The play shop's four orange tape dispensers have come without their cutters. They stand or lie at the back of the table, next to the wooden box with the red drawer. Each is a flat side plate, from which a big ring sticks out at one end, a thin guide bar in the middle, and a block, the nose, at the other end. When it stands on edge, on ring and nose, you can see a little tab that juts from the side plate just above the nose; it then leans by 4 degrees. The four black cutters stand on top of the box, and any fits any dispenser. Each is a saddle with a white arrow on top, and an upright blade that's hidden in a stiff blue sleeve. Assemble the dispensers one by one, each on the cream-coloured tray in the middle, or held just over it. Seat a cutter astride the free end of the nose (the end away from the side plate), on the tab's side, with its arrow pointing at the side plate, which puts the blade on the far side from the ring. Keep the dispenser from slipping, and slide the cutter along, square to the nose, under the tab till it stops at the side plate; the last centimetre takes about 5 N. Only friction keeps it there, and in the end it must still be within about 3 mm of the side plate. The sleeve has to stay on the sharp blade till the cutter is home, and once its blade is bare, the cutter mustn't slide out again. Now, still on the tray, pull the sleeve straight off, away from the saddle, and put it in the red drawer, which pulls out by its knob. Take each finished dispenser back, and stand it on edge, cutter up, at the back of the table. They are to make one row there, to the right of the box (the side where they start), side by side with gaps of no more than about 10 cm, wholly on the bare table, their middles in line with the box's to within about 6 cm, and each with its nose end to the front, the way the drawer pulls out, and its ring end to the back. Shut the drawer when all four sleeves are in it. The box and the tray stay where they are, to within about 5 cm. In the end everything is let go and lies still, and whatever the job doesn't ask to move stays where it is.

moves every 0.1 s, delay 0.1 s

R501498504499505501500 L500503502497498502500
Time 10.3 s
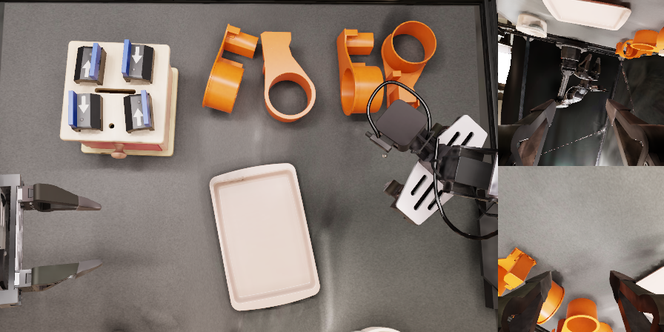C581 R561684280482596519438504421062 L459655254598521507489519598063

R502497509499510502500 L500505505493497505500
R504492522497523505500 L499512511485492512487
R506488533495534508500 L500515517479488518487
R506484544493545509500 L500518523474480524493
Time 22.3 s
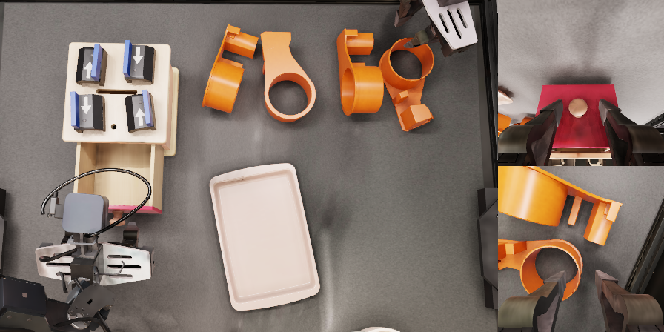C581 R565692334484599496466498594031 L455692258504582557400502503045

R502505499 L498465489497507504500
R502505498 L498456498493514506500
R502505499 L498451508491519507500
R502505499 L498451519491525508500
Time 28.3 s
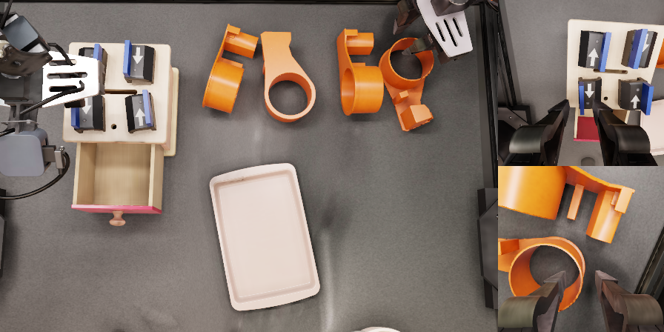C581 R567700334483598495466499594031 L443662300499600501600501505029

R501507499499500500469 L500503498
R500504499499500500469 L499503499
R501502499499500500483 L499502499
R500500500500501500495 L499503499
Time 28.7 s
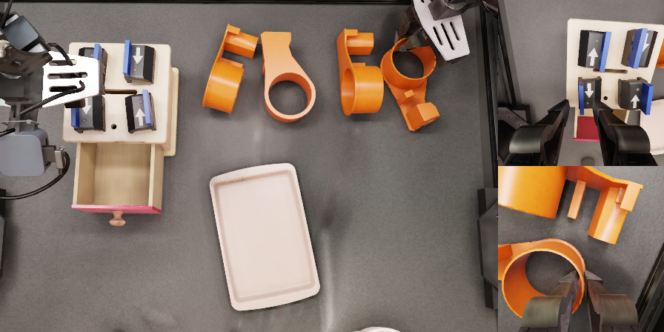C581 R567702334483598495466499594005 L443663300499600501600501505029

R501501500500501500495 L499503498
R501501500500500500495 L499503498
L500502499
L500502499
L500502499
L500502499
L499502499
L500502499
L500502499
L500502499
L500502499
L500502499
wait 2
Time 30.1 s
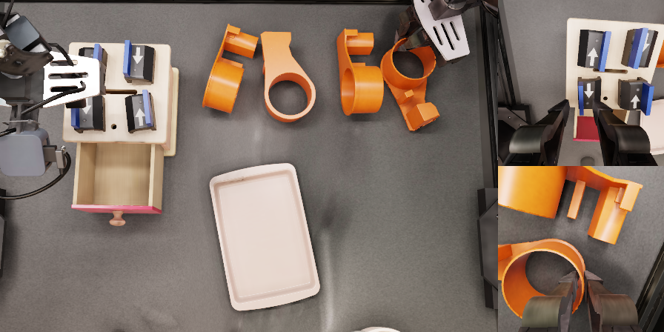C581 R567702334483598495466499594005 L443663300499600500600501505029

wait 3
R500500499
hold
R500492497
R500484495
R500467492499500500495
R498453490
R496445483503499501495
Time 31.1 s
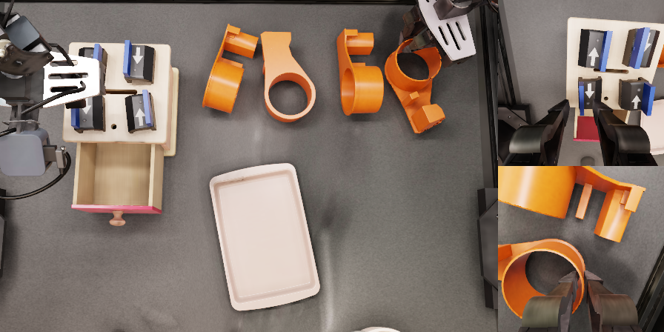C581 R568697331484598492467502594005 L443663300499600500600501505029

R494442478505497501495
R488451465510488503495
R485463454515481504495
R481478449523471507495
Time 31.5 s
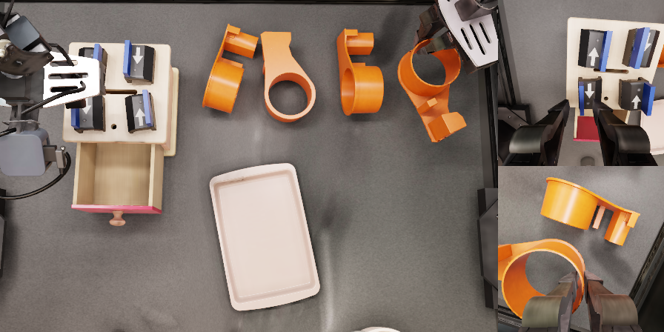C581 R567680322483598498461494592005 L443663300499600500600501505029

R477487447529464509495
R475493446532460511495
R474495446533457512495
R474497445533456513495
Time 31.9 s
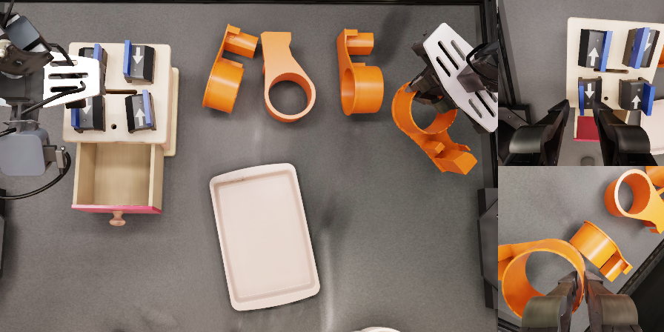C581 R561676304467592521429461559005 L443663300499600500600501505029

R474497445532456514495
R474497445532457514495
R474497445531458514495
R471500445531457513495
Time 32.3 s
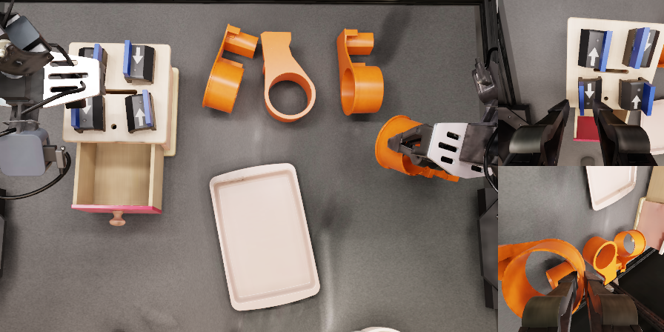C581 R553675285438573529423436497005 L443663300499600500600501505029

R469503445531456511495
R464508448532457509495
R460513449534457508495
R457517452534461510495
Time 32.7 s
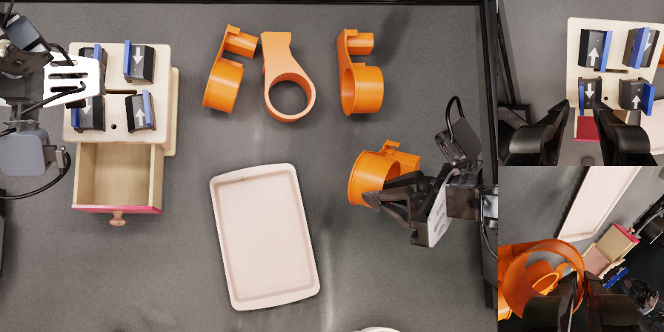C581 R542676268417554516450441436005 L443663300499600500600501505029

R455519452533462512495
R455519452532466515495
R453516452530468519495
R455516455525473521495
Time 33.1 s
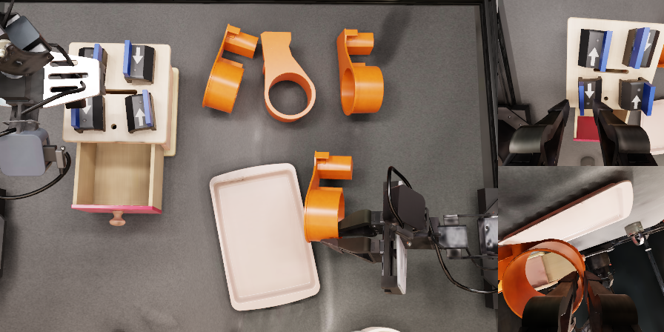C581 R527684252408540496492473404005 L443663300499600500600501505029

R461519461520478521495
R472523472513486517495
R482525479507491512495
R490521487503495507495
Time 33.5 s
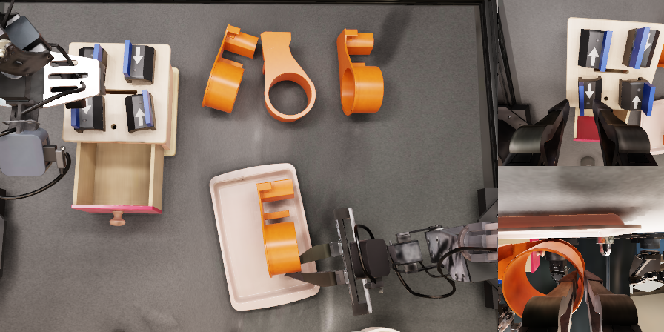C581 R516693241404523482518498402005 L443663300499600500600501505029

R495517491501497504495
R498512494
R500512494
R502511495499498498521
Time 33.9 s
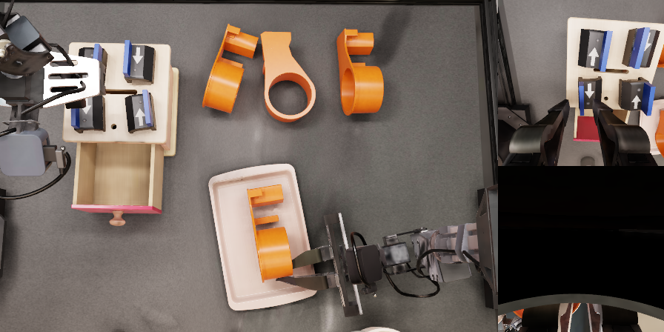C581 R513695240403515480521502402005 L443663300499600500600501505029

R503511495499498497521
R508505498499499498515
R512498499
R519489501500499500500
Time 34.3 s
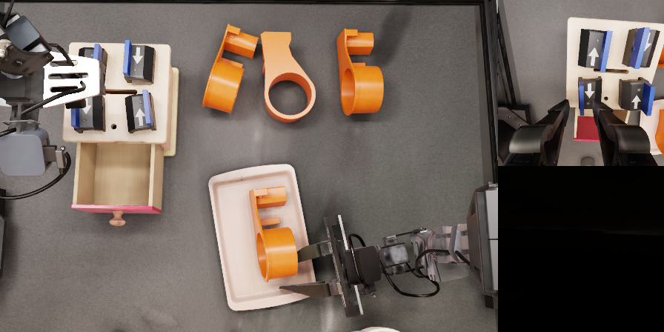C581 R515699239404518478522501402025 L443663300499600500600501505029

R524481503
R520468502507498499500
R516460501514497497500
R511461498526493495538
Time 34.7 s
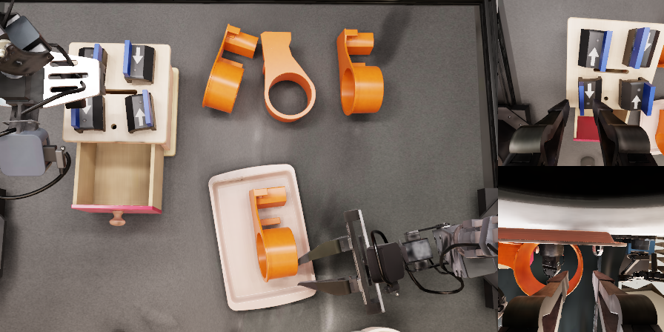C581 R521692241405521479523506403025 L443663300499600500600501505029

R508467496536490493538
R504476496542488489524
R500481496543486486506
R493486499542485481500
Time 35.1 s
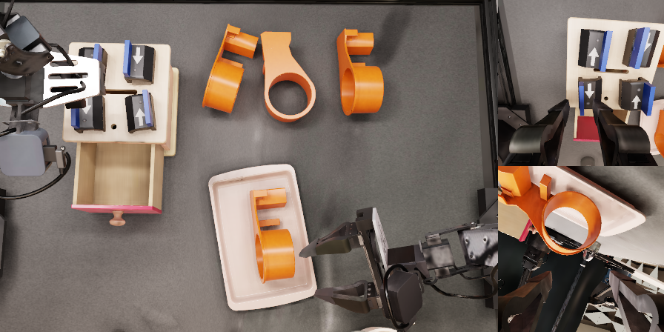C581 R524681241410540481537545419062 L443663300499600500600501505029

R487489502540484478500
R485492503537483473500
R483492504535481470500
R483492503531480466500
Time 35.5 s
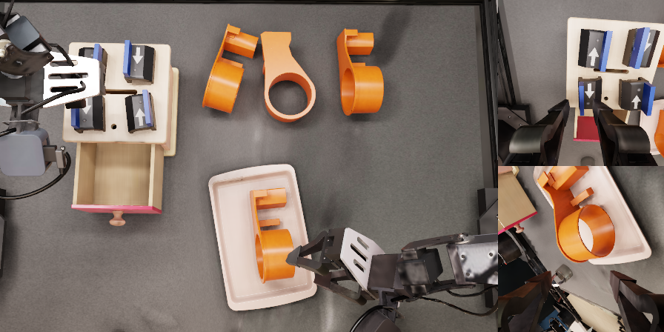C581 R521680244430571493567563461062 L443663300499600500600501505029

R484493503528479462500
R485495502523480461500
R485497502519480462500
R487503501512485471500
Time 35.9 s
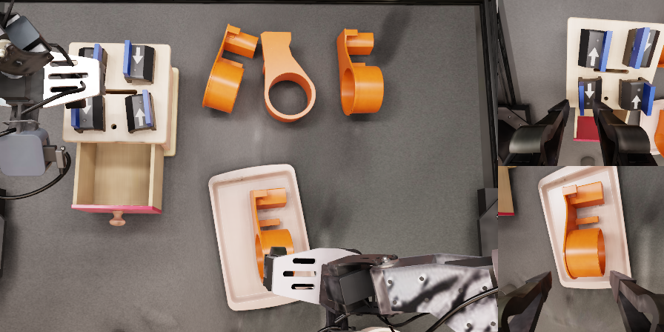C581 R517680246470595510595530501062 L443663300499600500600501505029

R489507499507490479500
R491506498503495490500
R493504497501497496500
R494500496
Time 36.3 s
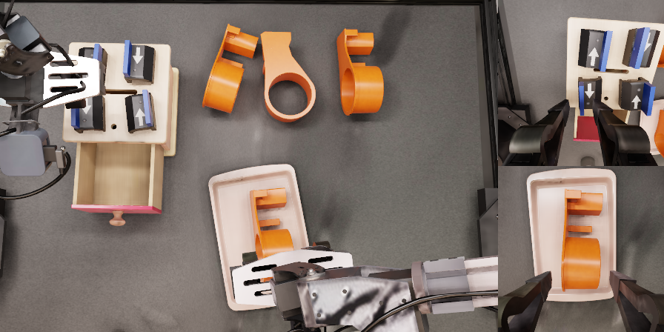C581 R515684248493598516599505514062 L443663300499600500600501505029

R494496496
R495495496
R495495496
R495495496
R495494496
R495494496
R495494496
R495494496
R495494496
R495494496
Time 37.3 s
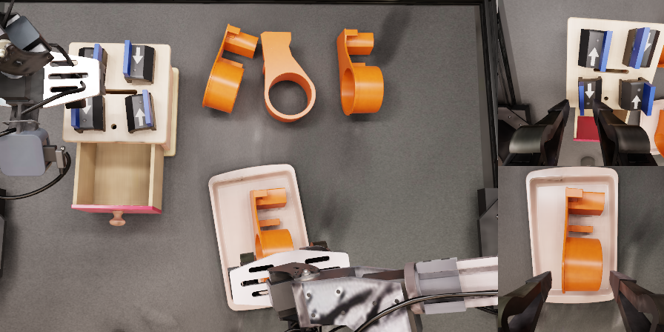C581 R514685248493598517599504515062 L443663300499600500600501505029

R497495497
R498497497
R499498496
R499498497
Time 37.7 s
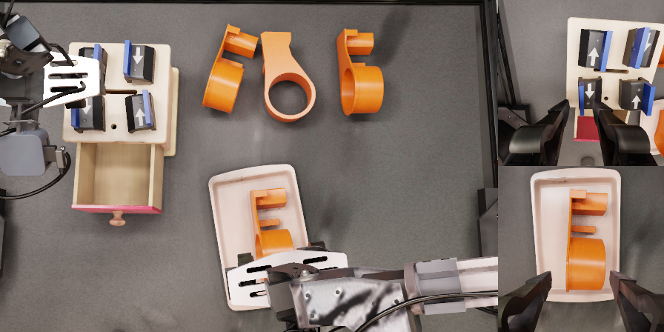C581 R514684247492598516599505515062 L443663300499600500600501505029

R499499496
R500499497
R499498497
R499498497
R499498497
R499498497
R499498497
R500498497
R500499498
R500499498
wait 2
R501499501499501501500
R502500503
R504505505499502502500
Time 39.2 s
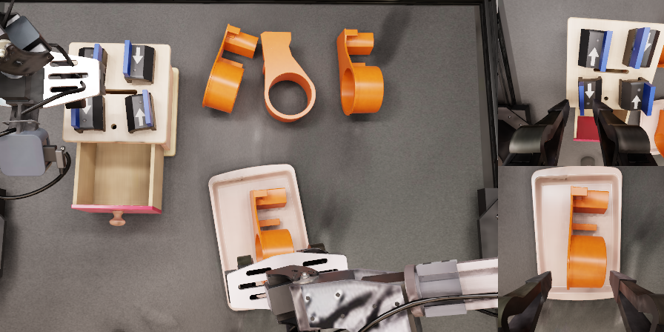C581 R513684247492598516599505516062 L443663300499600500600501505029

R507509509499503503500
R508515510500503502500
R506517512500504501500
R505517510
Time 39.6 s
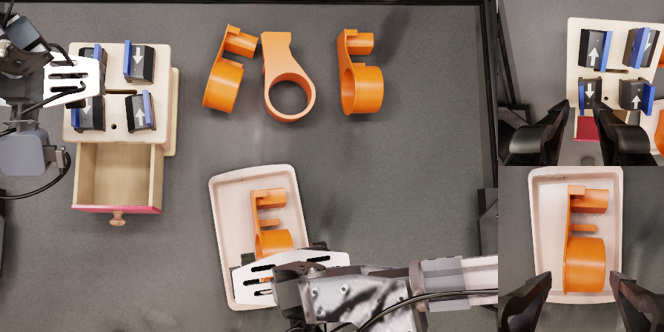C581 R514687248489598515599509515062 L443663300499600500600501505029

R505517508
R506515507
R506512505
R506510505500501498460 L500503499500499501500
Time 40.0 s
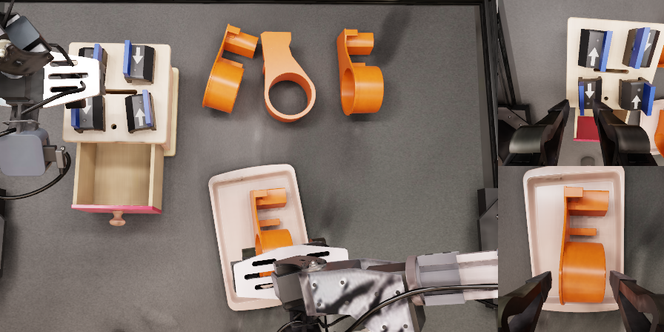C581 R514690249488598515599510514062 L443663300499600500600501505029

R505508505500501498460 L500507499
R505507505500501498460 L500514499
R506507506500502497460 L501519499500498501500
R506503505501501497460 L501519498
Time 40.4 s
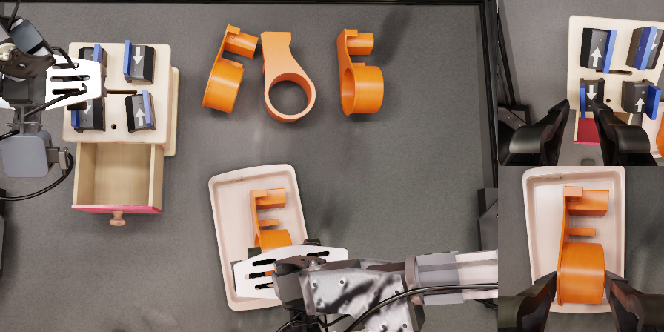C581 R514691249488598515599510514047 L443666300498600500600502507029

R505498505501501498460 L500518499
R505489505500503498490 L500513499
R502478505499504499490 L500509499
R499474506498514501490 L501505499500500500471
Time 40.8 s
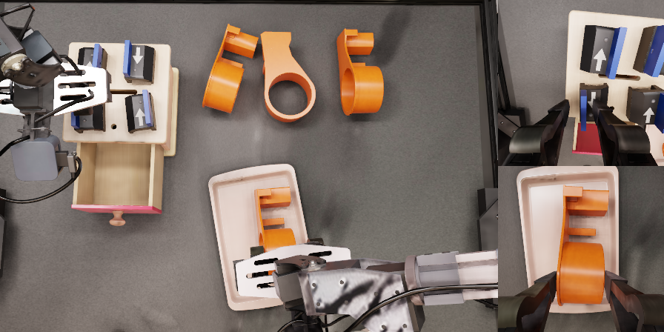C581 R516690249491598515599507513047 L443671300498600500600502508029

R498474506496523503490 L500504499500500500471
R498483507494536504490 L498504498499500501485
R496488508493546504490 L497504499499500502494
R496494509492551503490 L498504499499500502494
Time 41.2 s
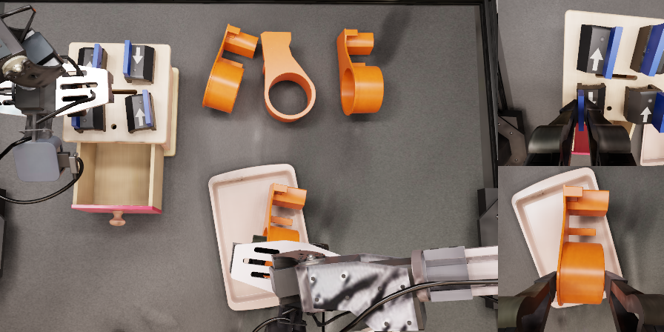C581 R515683250494599513597509480047 L444671300499600500600501507006

R496498510492553502490 L498503499499500502494
R497502510493554501490 L497494499
R496501509493554501490 L497486499
R496502508494554500490 L499473499500498501494
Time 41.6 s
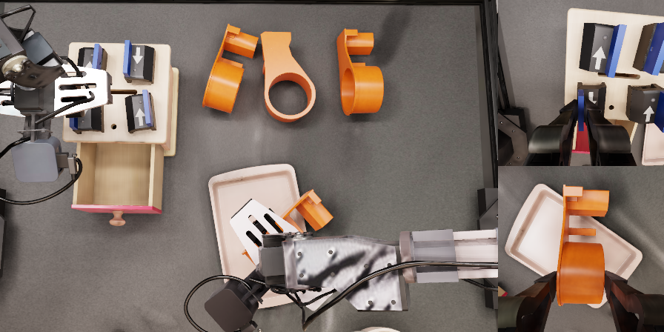C581 R514682252498600507563507422047 L443671299497600499600503507006

R496501509494554499490 L502461500502497499494
R496501509495554498490 L503461492503489497494
R496501510495554498490 L504467483503482496494
R495500509495554497490 L505482471503471494494
